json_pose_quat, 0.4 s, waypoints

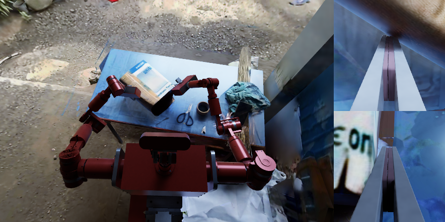R 605 -25 81, 40 58 -70, 77 -64 -9, 0. L 498 222 87, 22 -21 -95, -19 -97 17, 0. Camera -154 -14 1174, 46 2 -89, 3 -100 0
{"right": {"position": [0.605, -0.025, 0.081], "rotation": [0.200, -0.843, -0.376, -0.328], "gripper": 0.000}, "left": {"position": [0.498, 0.222, 0.087], "rotation": [0.094, 0.985, -0.084, 0.119], "gripper": 0.000}}

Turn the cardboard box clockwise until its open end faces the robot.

{"right": {"position": [0.587, -0.025, 0.080], "rotation": [0.203, -0.842, -0.381, -0.325]}, "left": {"position": [0.507, 0.227, 0.087], "rotation": [0.101, 0.983, -0.088, 0.121]}}
